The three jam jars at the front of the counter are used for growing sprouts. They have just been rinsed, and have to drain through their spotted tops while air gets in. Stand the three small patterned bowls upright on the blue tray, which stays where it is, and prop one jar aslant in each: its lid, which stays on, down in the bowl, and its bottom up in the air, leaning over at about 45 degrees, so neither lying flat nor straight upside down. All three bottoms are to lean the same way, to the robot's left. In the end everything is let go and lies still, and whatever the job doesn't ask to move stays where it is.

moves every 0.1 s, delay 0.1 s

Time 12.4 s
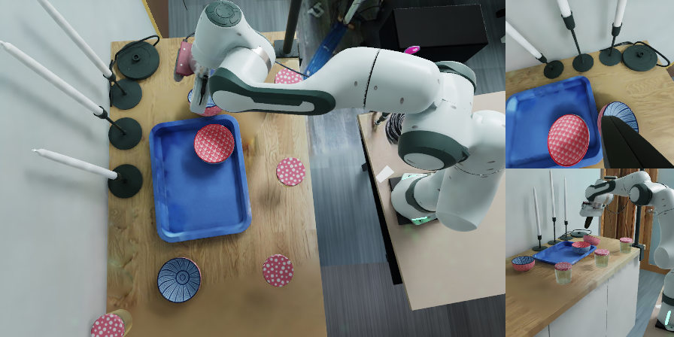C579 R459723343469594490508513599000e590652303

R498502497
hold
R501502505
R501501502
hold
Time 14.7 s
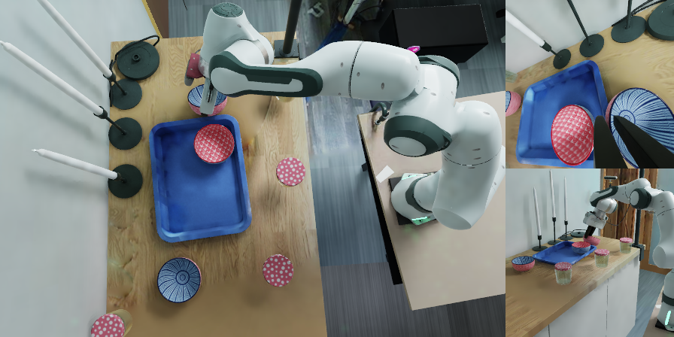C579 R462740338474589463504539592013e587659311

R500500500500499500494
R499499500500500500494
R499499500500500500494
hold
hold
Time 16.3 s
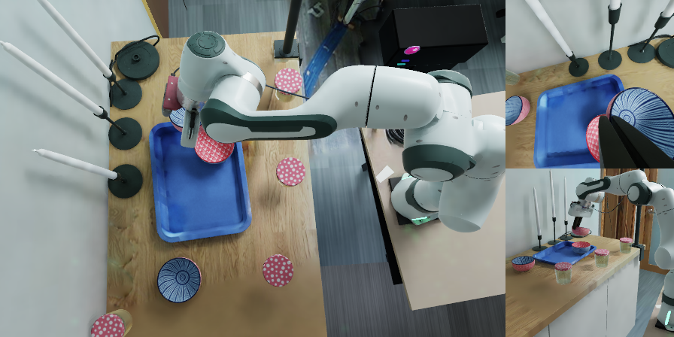C579 R454720313473595482504520598007e588651296

R483504442512501500494
R481509443512502500494
R479512443513502501494
R482529454511502501494
R486543463509501501494
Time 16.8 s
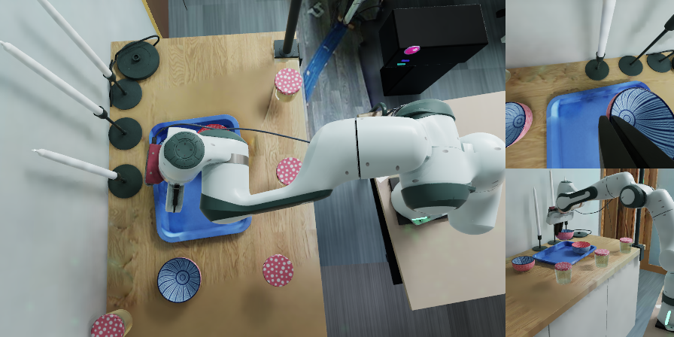C579 R445725281472596503505498600007e583653282

R491553482506501501494
R494551492505501501494
R499533500
R499518500
R500504500
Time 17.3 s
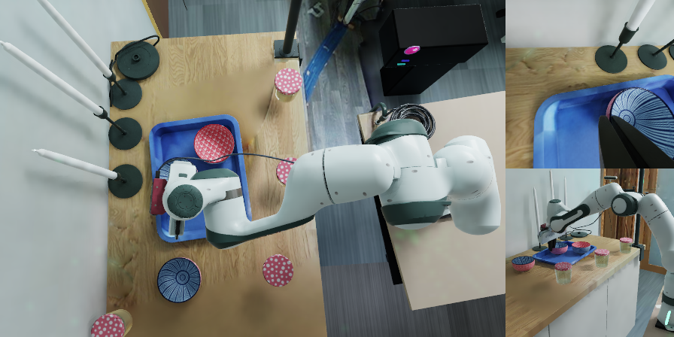C579 R442748273472595512506489599007e576661276

hold
hold
hold
hold
hold
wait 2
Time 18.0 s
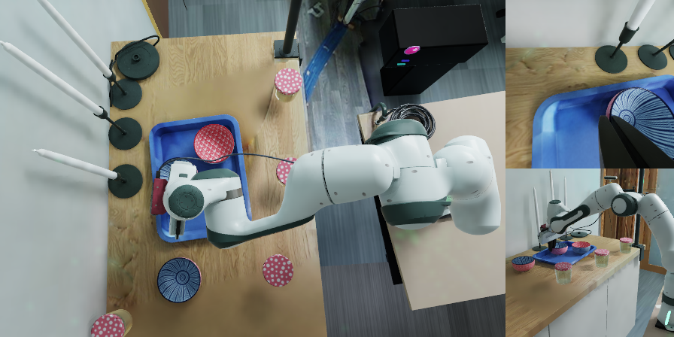C579 R442748273471595512506489599007e576661276

R501501500500500500519
R501501500500500500519
R500500500500500500514
R499498501
hold
hold
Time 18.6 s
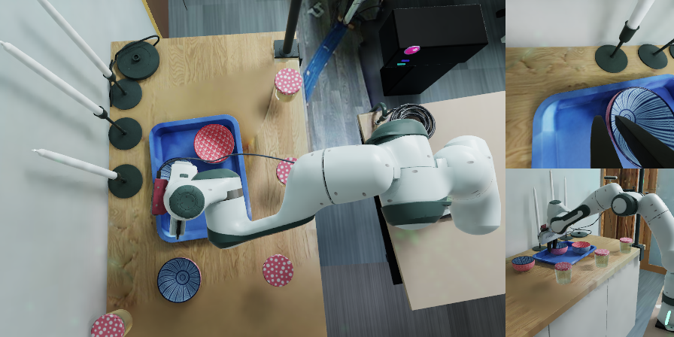C579 R442749273471595512506489599025e576661276

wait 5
R499484500
R499468500
R503465475496499501508
R507477449492499502508
R508489434491499502500
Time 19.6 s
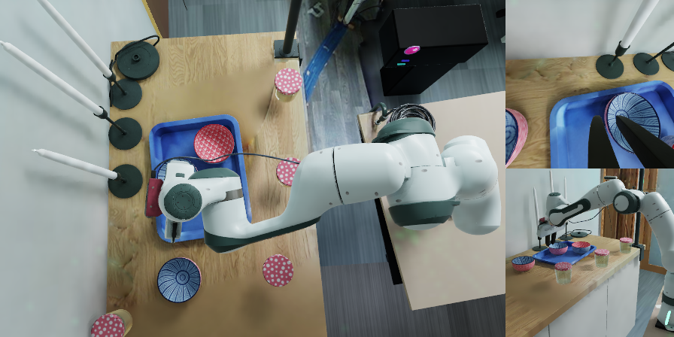C579 R442737266470595508505493600031e579658275

R507488437492499502500
R507487440491499502500
R507490439491499503500
R505503451493499502500
R504511465495500502500
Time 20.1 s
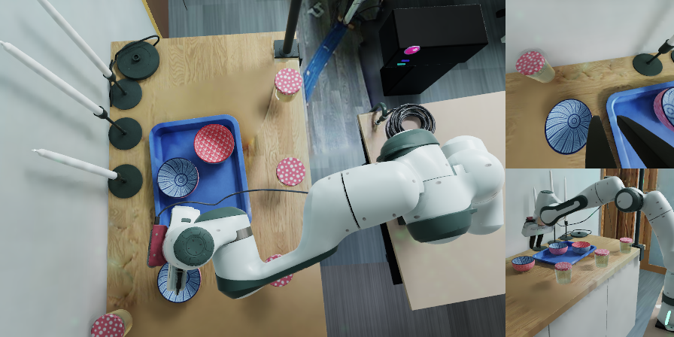C579 R446732233467594493503509600033e581655269

R500509486497501501500
R499503497
R500498501
hold
hold
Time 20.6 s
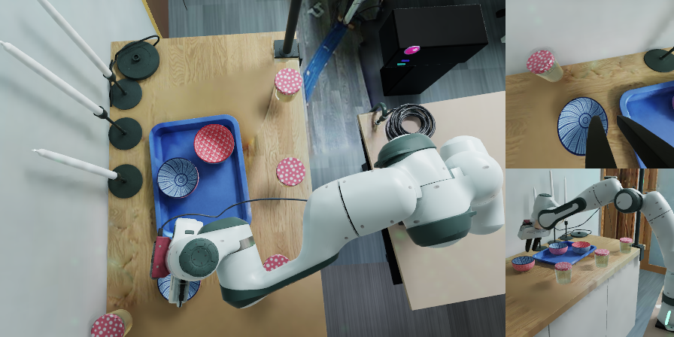C579 R446734227466593490503512599033e581656268

hold
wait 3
R501511500
R501522500
R500529500
R498528500
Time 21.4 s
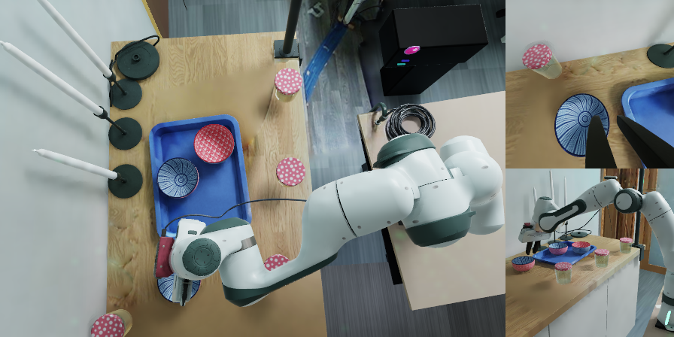C579 R447740227466593489503512599033e580656268

R499521500
R499517500
R499509501501499501467
R498503501501499500467
R499499500500500500482
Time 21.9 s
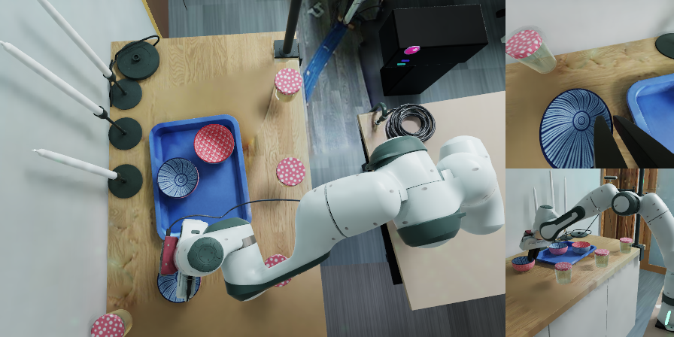C579 R447749227466593489503512599013e578659267

R499499500500500500494
R499499499500500500494
R499499499500500500494
hold
hold
hold
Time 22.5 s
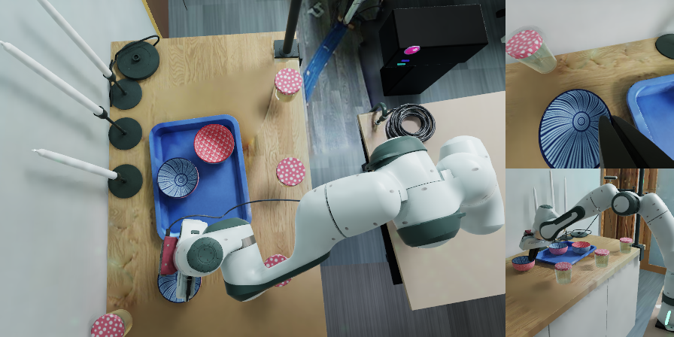C579 R447749227466593489503512599007e579658268

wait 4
R502482505
R505464510500499500494
R515454525
R522460535500497500494
R527481546500497500494
R528492549499497500494
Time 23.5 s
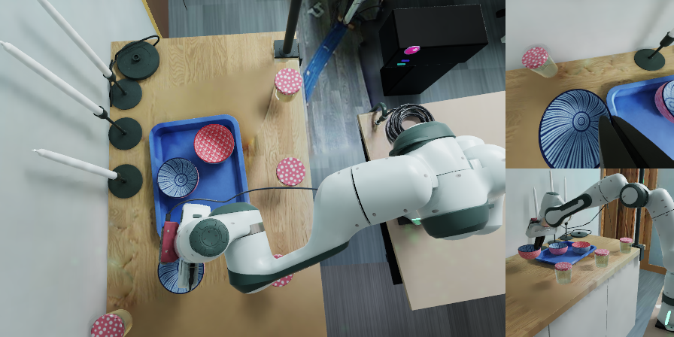C579 R452732238466593490501511599007e587649272

R530498550499497500494
R530498549499497501494
R530500548500497501494
R529502548500497501494
R527515545499497500494
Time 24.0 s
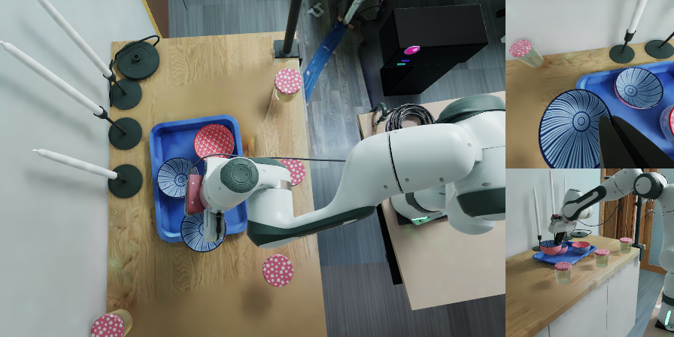C579 R466731265466593488496512599007e601639280

R524525540
R514537523500498501494
R507539509
R501529499
R500517500
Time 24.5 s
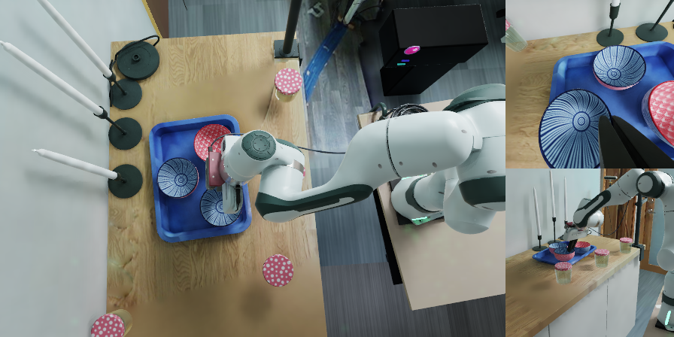C579 R475746280467593487493512599007e603638284

R500502501
hold
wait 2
R501500500500499500519
R501500500500500500519
R501500500500500500514
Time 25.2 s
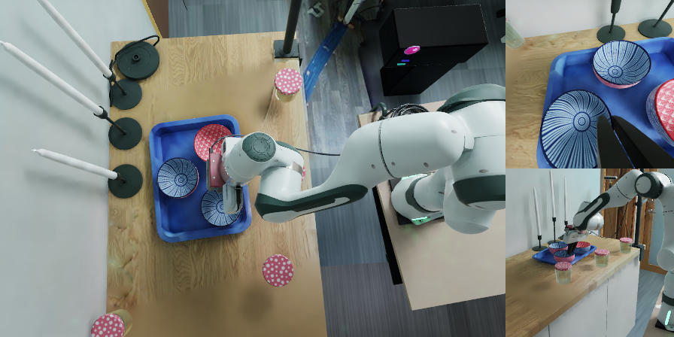C579 R474748280466593486493512599018e601639284

hold
hold
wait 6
R500484500
R500468500
R510447503497495505500
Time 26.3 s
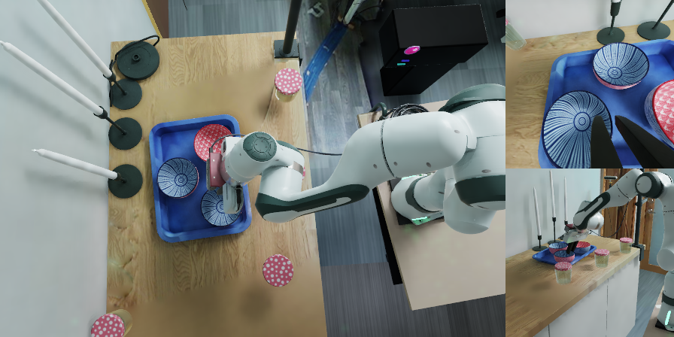C579 R474745280466593487493512599025e604638284

R519441506495490510500
R531448512492488515540
R523472507495492510540
R525474507494490512540
R532483510494487514521
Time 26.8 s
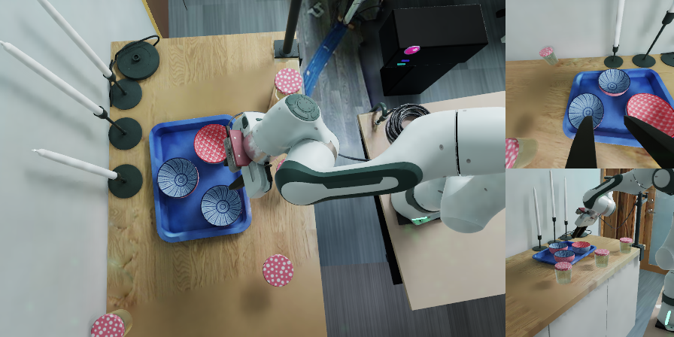C579 R484720284453584474475516596066e624630280

R534485513493490513508
R543495516494490513500
R523499505496492509500
R537501514494490513500
R549504518494487516500
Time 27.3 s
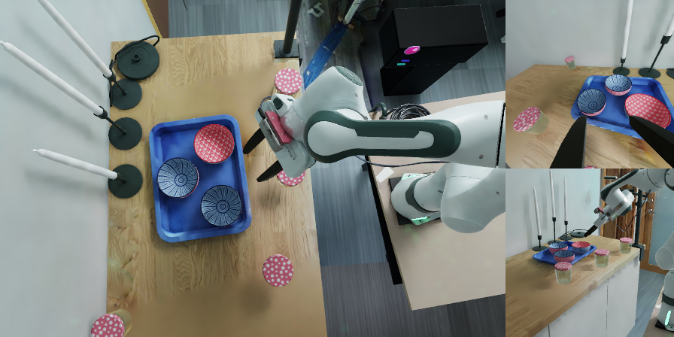C579 R501716291443570457455517588079e639628278

R564509523490485520500
R564509525491484520500
R554517521491483521500
R550527520491483522500
R534533514492486518500
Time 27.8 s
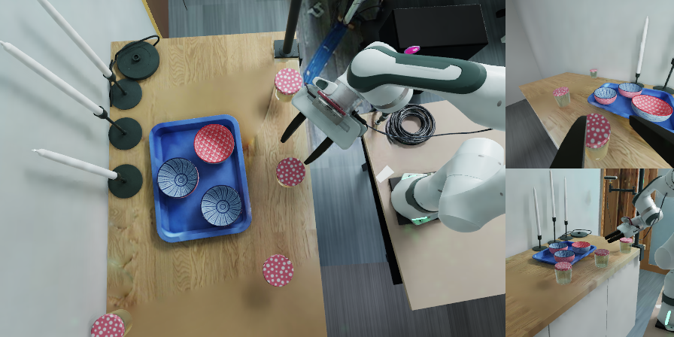C579 R531723302439540432428507569079e646628283

R518531510494489513500
R502514502498494506500
R499503502
R499493501
R499496499
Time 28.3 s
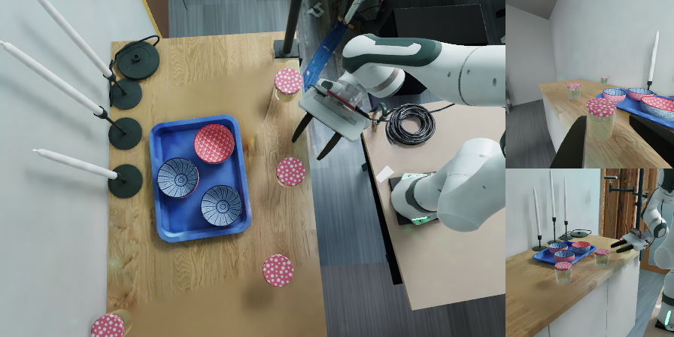C579 R539733305443526422419500559079e630630294

hold
hold
R499499501
hold
hold
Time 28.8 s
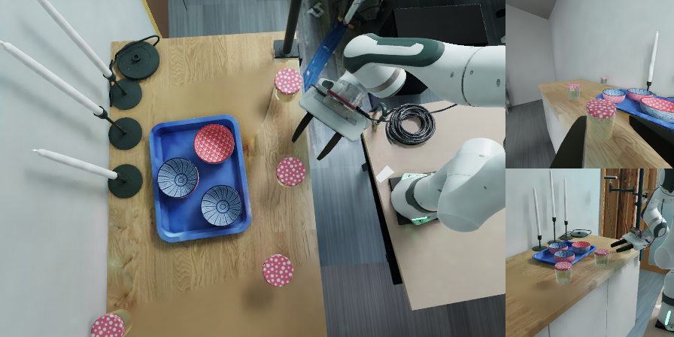C579 R539733305443526422420500559079e631630294

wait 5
R496514496
R493528491
R489541485
R487541484
R484530481
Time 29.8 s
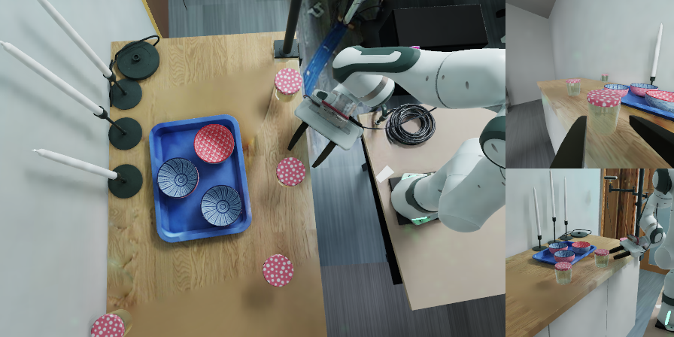C579 R536744301443526422419500559079e622633296

R481522478
R481513477
R483509479
R487506485
R488505487
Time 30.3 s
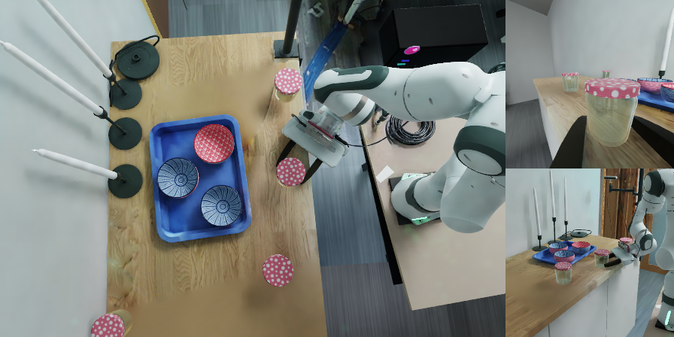C579 R528753290443526422419500559079e612636297

R493503493
R497501498
R500500502500500500460
R500500501500500500460
R500500500500500500460
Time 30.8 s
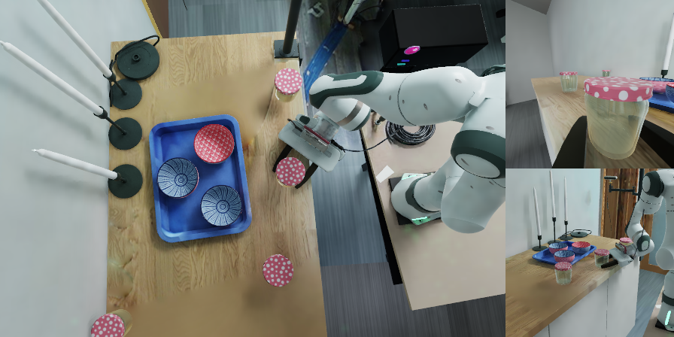C579 R525755287443526422420500559077e610636296

R500500500500500500460
R500500500500500500460
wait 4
R500484499
R499468499500500499490
R490448494497504490490
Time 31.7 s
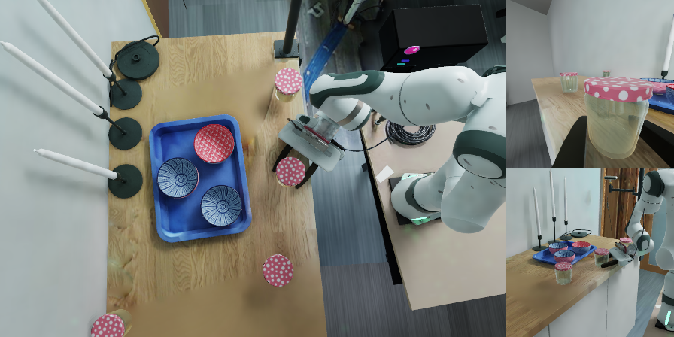C579 R525751287443526422419500559077e613635295

R483443488494507481490
R478454481493508476490
R478467482492509474490
R480483487492510473490
R480487488491510473490
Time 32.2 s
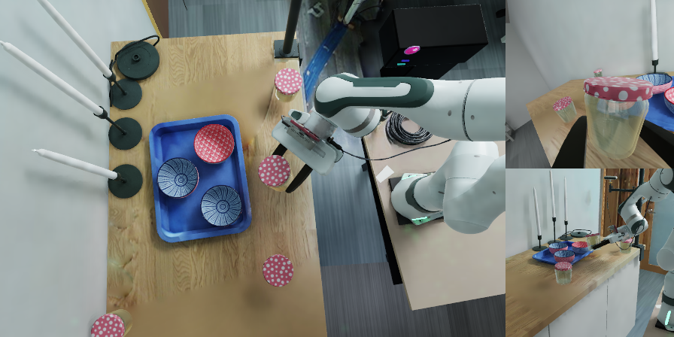C579 R516729281445538426436536567077e633629286

R482491488491510473490
R482493488491510473490
R481494488492510473490
R480493488492510473490
R481493488492510473490
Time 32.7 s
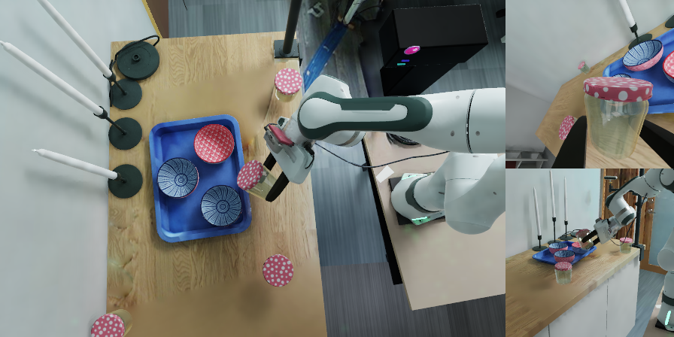C579 R507726274454553428477571567077e631629284

R482493489492510473490
R482493488491510473490
R481492488491510473490
R481492488491510473490
R481492487491509473490
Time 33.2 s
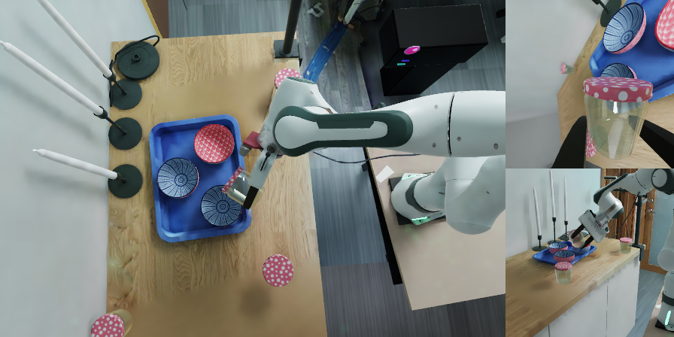C579 R498723268469561427529579554077e621631284

R482492487491509474490
R481492488491510473490
R481492488491510473490
R481491487491509473490
R481493488491509473490
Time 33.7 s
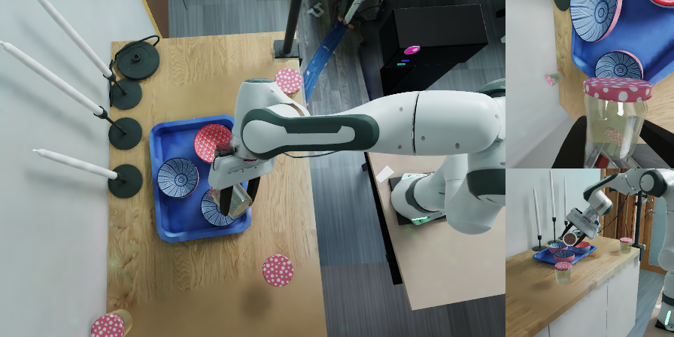C579 R489720261486559421573560532077e607636286

R481495488492510473490
R482501488492510474490
R482506487491510474490
R486511491492508478490
R488513494493506483490
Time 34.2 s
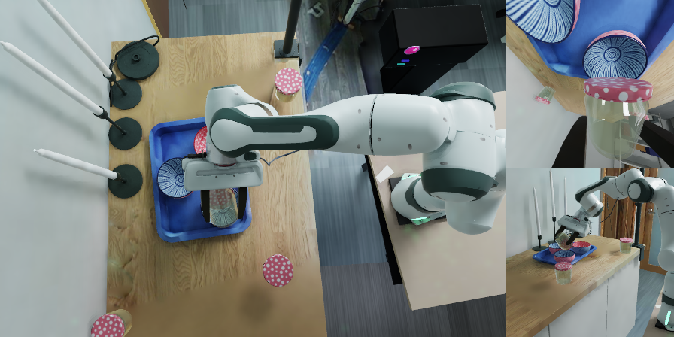C579 R480723254499550413598517508077e592645288

R495505497496503492490
R498498498
R500495499
R500497499
hold
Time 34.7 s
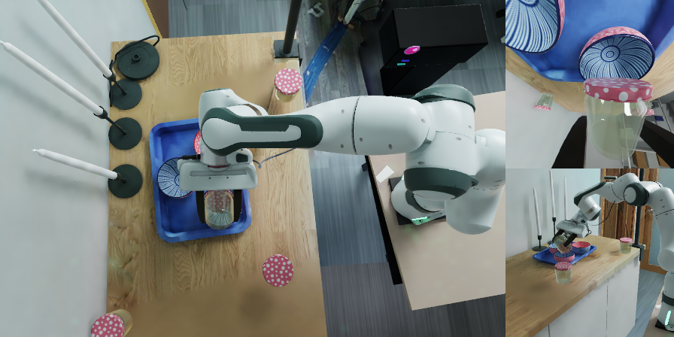C579 R478724253500547412599510505077e588649289

hold
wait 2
R500510499
R501521499
R500528499
R499525499
